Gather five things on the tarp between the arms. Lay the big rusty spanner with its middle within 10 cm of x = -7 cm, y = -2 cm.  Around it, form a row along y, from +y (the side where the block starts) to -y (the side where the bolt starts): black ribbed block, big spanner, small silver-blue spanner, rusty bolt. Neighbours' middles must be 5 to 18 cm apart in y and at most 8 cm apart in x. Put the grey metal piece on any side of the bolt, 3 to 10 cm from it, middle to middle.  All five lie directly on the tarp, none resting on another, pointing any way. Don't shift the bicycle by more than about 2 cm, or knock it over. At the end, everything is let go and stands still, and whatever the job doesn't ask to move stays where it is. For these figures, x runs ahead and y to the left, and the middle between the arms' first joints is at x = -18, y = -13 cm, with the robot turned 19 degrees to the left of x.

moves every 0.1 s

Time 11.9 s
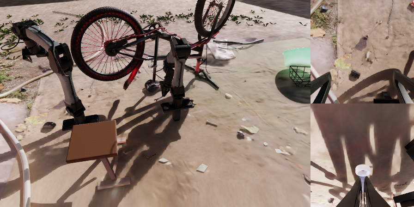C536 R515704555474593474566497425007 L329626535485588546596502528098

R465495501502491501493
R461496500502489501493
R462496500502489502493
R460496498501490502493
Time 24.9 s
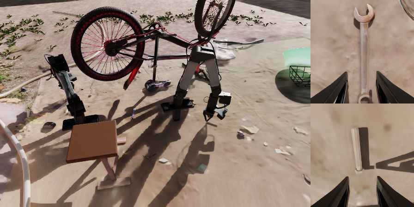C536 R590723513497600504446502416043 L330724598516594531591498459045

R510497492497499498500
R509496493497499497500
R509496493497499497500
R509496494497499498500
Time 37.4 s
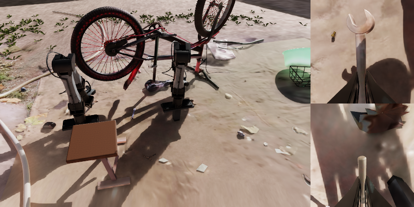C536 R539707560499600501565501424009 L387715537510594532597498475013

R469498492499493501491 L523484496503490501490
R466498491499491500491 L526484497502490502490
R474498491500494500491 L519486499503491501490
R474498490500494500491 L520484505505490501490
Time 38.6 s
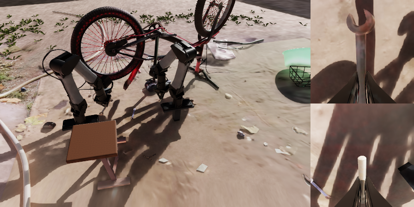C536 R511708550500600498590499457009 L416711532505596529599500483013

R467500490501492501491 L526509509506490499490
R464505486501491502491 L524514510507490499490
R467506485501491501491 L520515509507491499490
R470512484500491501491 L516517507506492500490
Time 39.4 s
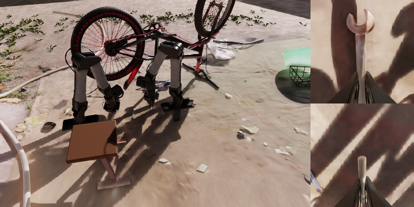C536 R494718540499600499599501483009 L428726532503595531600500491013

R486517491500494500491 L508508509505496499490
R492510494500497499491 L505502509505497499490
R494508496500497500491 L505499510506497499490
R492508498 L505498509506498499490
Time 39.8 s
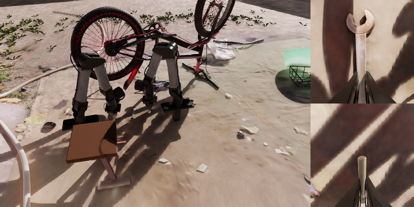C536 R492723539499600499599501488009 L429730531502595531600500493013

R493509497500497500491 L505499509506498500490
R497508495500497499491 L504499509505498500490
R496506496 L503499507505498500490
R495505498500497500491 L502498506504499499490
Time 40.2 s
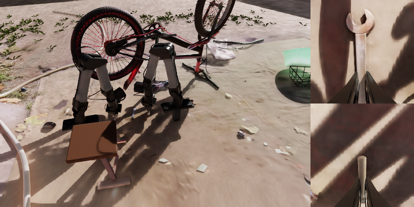C536 R490726538499600499600501490009 L430731532502595532600500493013

R498506498 L501497505504499499490
R497507498500497500491 L501497505503499500490
R496505498500497500491 L500497504503499500490
R498502498 L500497504503499500490
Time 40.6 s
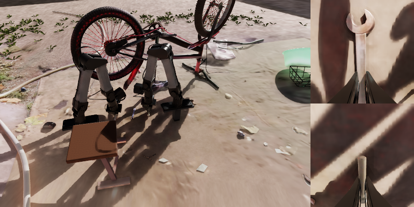C536 R490729538499600499600501492009 L430731533502594533600500493013

R499500498 L500497504503499500490
R497499499 L500497504503499500490
R497499499 L500497504503499500490
R497499499 L500497504503499500490
R497498499 L500497504
R497498499 L500498503
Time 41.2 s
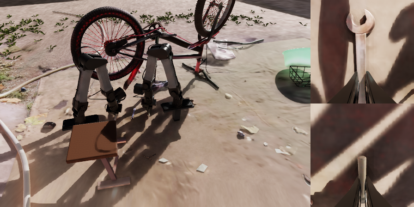C536 R490729537500600499600500492009 L431731533502594534600500494013

R497498499 L499498502
R497499499 L499498501
R497498499 L499499501
R498498500 L499499501
R498499500 L499499501
R498498500 L499499501
R498498500 L499499501
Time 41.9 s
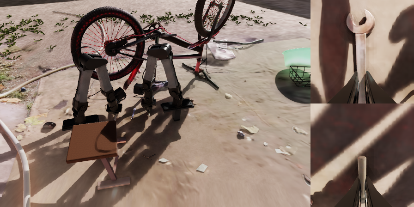C536 R490729537500600499600500493009 L431730533502594535600500494013

R498499500
R498498500
R498498500
R498498500
R498498500
R498499500
R497499500
R498499500
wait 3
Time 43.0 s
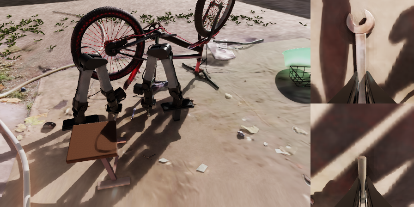C536 R490729537499600499600501493009 L431730534502594535600500495013

R499499499500499500540 L499499500500500500540
R498499500500500500540 L499499500500500500540
R499499500500500500530 L501499500500500500527
R500499500500500500505 L502498500
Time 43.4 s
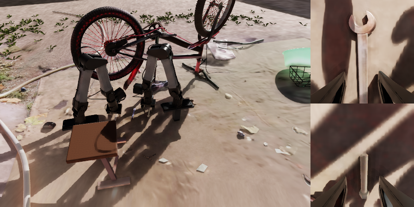C536 R489729538499600499600501493051 L430730534501593536600501495052

R503489501500502500500 L501490500499499499500
R504480502500505500500 L499481500498497499500
R505464508500510502500 L496468502497494498500
R505453514501515504500 L495460505498492496500
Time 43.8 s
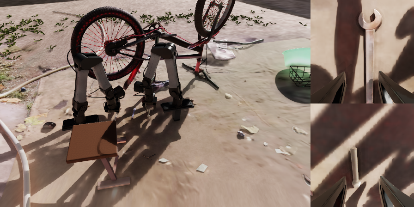C536 R493724537503600498600497492052 L427726531497595533600505496052

R513449521501521505500 L490455509498489495500
R519449526501524505500 L487454510498487494500
R524462525501523505500 L480463507497486493505
R523473523502521505500 L476472505497487493505
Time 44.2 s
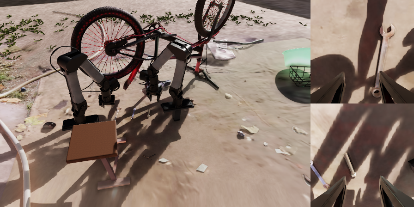C536 R501707544501600498594499467052 L417711533492595529599505512055

R525480520501519503500 L472479502496487494500
R518488512500512502500 L483488500496492495500
R519494511501511502500 L481495496496494495505
R524496511500512502500 L473500492495493496505
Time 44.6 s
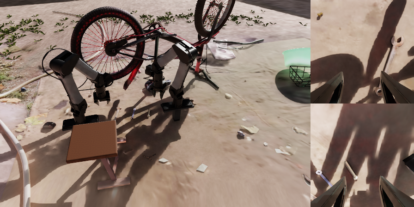C536 R506703549499600498589501454052 L410707534492596528597501524059

R531497510500514501500 L464501489494491496500
R536502507499514500500 L463503488494491496500
R537505505499514499500 L464504488494491496500
R533505502499512499500 L471504488494493496500
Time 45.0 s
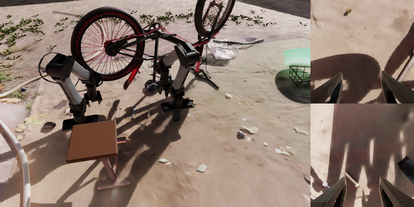C536 R517702554497600500577502437052 L393707531488597523591501542061

R533506500499512499500 L472504487495493496506
R536506501499514500500 L470504487495491495506
R530506499499511499500 L476504488496493495500
R530506498499511500500 L476504489496493495500
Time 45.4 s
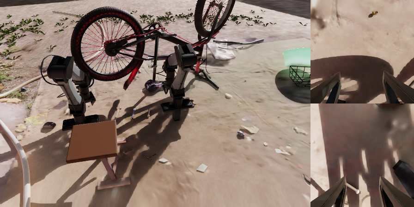C536 R527703556497600500566501425052 L382708528486597518584502554067

R533506497499512500500 L473505488496491494500
R528506496499510500500 L479504490497493495500
R527505495500510500500 L479504489496493494506
R530505495500512500500 L475505488496491493506
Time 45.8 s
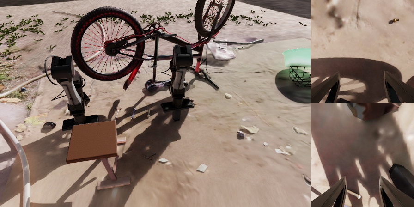C536 R535704556497600499556501417052 L373708525486598515577502564070

R525505495500510500500 L479504490497493494500
R526505494500510499500 L478502493498493494500
R529506492499512499500 L473500494499491494500
R526506491499510500500 L476499498500492494500
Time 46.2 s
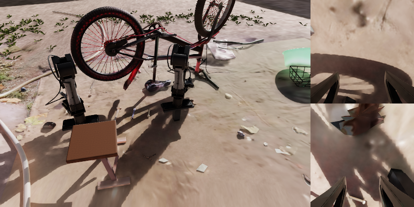C536 R546704556497600501541502409052 L362711519487599507564503577072

R526506489498510500500 L473497499501492495506
R529506489498511500500 L469497497501490494506
R527505490498511500500 L470497496501490494500
R528504490499510499500 L469497494501490494500
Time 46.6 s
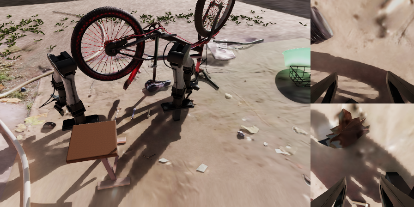C536 R554706553496600499528500404052 L351710515488599503551503586078

R531502492500511499500 L468498492501490494500
R533500492501512499500 L467499491502489494500
R536500491501512498500 L467501490502489493500
R538499488501513498500 L466502489502488493500
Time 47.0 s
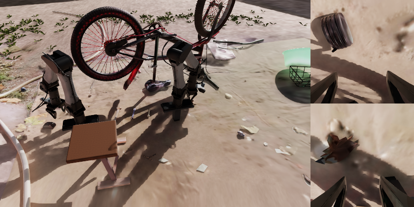C536 R562707550496600500514501401052 L341711510491600500538504592078

R535500488500512499500 L468502490502490493500
R536500485500512499500 L473504492503491494500
R538500482500513498500 L476505494504492495500
R539500480500514498500 L479506495504493494500
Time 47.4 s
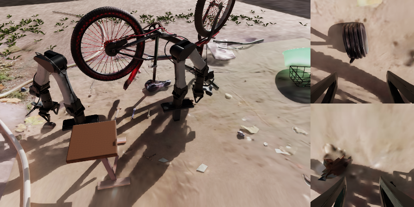C536 R575707545496600501496501400052 L331713503496600497524504597078

R539500478499513498500 L483506498504494495500
R538501476499513499500 L487505501504496496500
R539501474499514499500 L490505501504497496500
R529500480499510499500 L492503503504498496500
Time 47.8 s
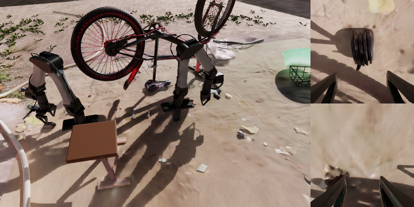C536 R587707538496600502480501402052 L328715501499600496518504598078

R528501478499510498500 L494501505504499497500
R530502474499511499500 L496500506504500498500
R535502469499514499500 L497500506504500498500
R527501476499510499500 L497500506504500498500
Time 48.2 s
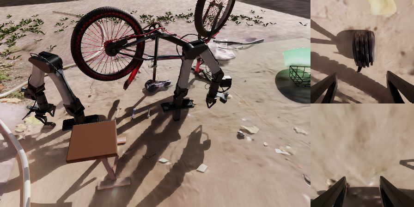C536 R596708531497600502467501405052 L327715501499600496518504598078

R526502475499510499500 L498500506504500497500
R527503472499511499500 L498500506504500497500
R531504466499514500500 L497500506504500498500
R523503473499511500500 L497500506504500498500
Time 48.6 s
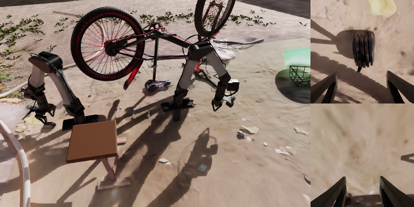C536 R605709524498600502456501410052 L327715501499600496518504598078

R522504473499510500500 L497500506504500498500
R523505470499511500500 L498500506504500497500
R527506464499514500500 L498500506504500497500
R519505471499511501500 L497500506504500498500
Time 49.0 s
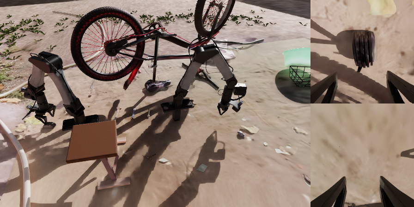C536 R614710515499600503446502416052 L327715501499600496518504598078

R518506471499511501500 L497500506504500498500
R519507469499512501500 L498500506504500498500
R524509462499515501500 L498500506504500497500
R516507470499512501500 L498500506504500497500
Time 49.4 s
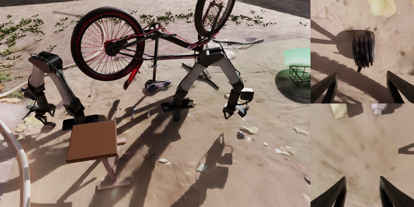C536 R622712506499600503438502421052 L327715501499600496518504598078

R516509470499512501500 L497500506504500498500
R517510469499513501500 L498500506504500498500
R519512465499515501500 L498501506504500497500
R511510472499512502500 L498500506504500497500
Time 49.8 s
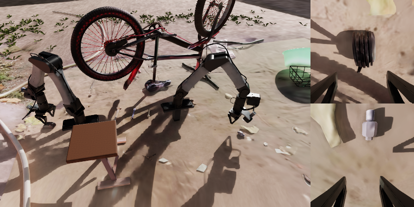C536 R628715498500600502430502428052 L327715501499600496518504598078

R509509476499511502500 L498500506504500497500
R508508479499510501500 L497500506504500498500
R508509478499510501500 L497500506504500498500
R505509480499509502500 L498500506504500498500
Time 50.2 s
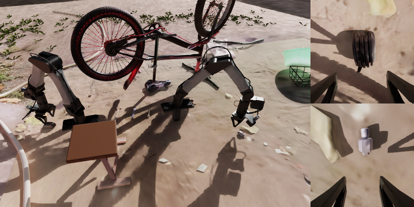C536 R632717493500600502426502433052 L327715501499600496518504598078

R503508482499508502500 L498500506504500497500
R500506487499506501500 L499500506504500497500
R499505487499506501500 L498500506504500498500
R500506487500506502500 L498500506504500498500
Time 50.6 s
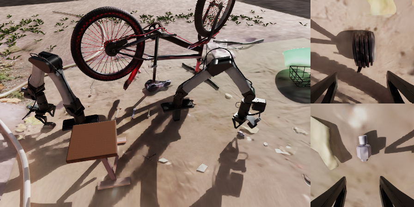C536 R634718491500600502424501435052 L327715501499600496518504598078

R501507486500507502500 L498500506504500497500
R501508485499507502500 L499500506504500497500
R499507487499507501500 L497500506504500498500
R498506489499506501500 L498500506504500498500
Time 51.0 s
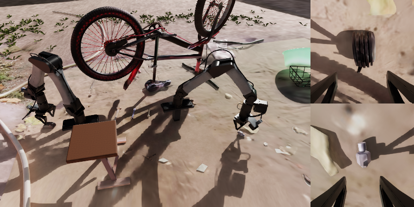C536 R635719489500600502422501437052 L327715501499600496518504598078

R497504491500505502500 L498500506504500498500
R496504492500504502500 L498500506504500497500
R497504492499504501500 L499500506504500497500
R496504492499504501500 L498500506504500498500
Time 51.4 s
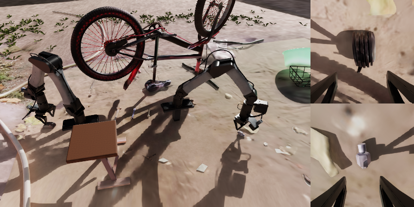C536 R636719489500600502422501438052 L327715501499600496518504598078

R495505492500504502500 L497500506504500498500
R494505493500504502500 L498500506504500497500
R495504492500504502500 L498500506504500497500
R495504493500504502500 L497500506504500498500
R496504492499504501500 L498500506504500498500
R496504493499504501500 L498500506504500498500
R495504493500504502500 L499501506504500497500
R495504493500504502500 L499500506504500497500
R496504493500504502500 L499500506504500497500
R496504493499504501500 L498500506504500498500
R496504493499504501500 L498500506504500498500
R495505493500504502500 L498501506504500497500
R495505493500504502500 L499501506504500497500
R495505493500504502500 L498500506504500498500
R496504493499504501500 L498500506504500498500
R496505493499504501500 L499500506504500497500
R495504493500504502500 L499500505504500497500
R494504493500504502500 L498500506504500498500
R495504493500504502500 L498500506504500498500
R496504493499504501500 L499500506504500497500
R499512491499499501500 L494506506504499497500
R502519489500494502500 L488512506504497498500
R502524489500493502500 L487519506504497497500
R501524489499494501500 L487520506504497498500
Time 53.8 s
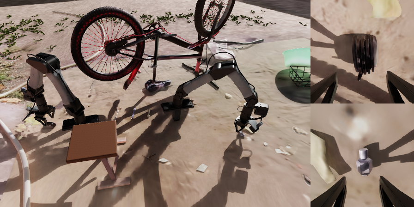C536 R637724488498600503425501433052 L325719501500600496517504599078

R499519490499496500500 L489518506505497498500
R499515491 L492515506505497499500
R497513492 L493513506505498499500
R495512492 L495511506504498498500
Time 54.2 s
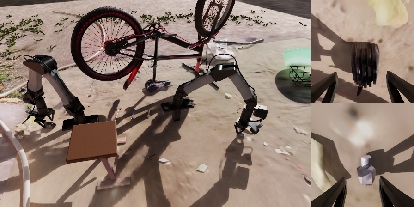C536 R638727488500600502428501431052 L323724501500600496516504599078

R495512492 L497512506504498497500
R495510492 L496508506504498498500
R495508492 L495508506504498499500
R495507492 L495508506505498499500
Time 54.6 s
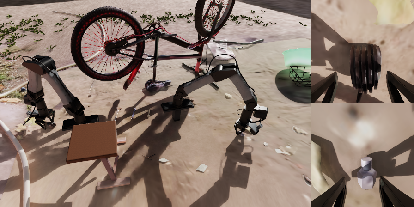C536 R638728488500600502428501430052 L323726501500600496516504599078

R495506492 L497509506504498498500
R495506492500502502460 L499507505504499498460
R495506492500502502460 L498505506504499498460
R496506493500502502468 L498504506504499498460
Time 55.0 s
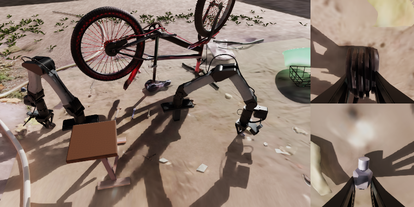C536 R638728487499600502428501430026 L323727501500600497515503599038

R496506493499502501474 L499504505504499498461
R496506493499502501474 L499504505504499498464
R495506493500502502474 L499504505504499498464
R495506493 L499504505503499498464
R495506493 L499504504503499498490
R495506493 L499504504503499498490
R495506493 L499504505504499498490
R495506493 L499504505504499498490
R495506493 L499504505504499498490
R495506493 L499504504503499498490
R495506493 L499504504503499498490
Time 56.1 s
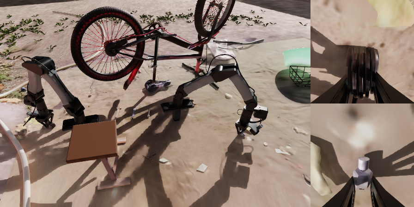C536 R638728487499600503428501430026 L323727501500600497515503599036

R495506493 L499504504504498498490
R495506495 L499504505504498498490
R495506496 L499504505504499498490
R495506497 L499504504503499498490
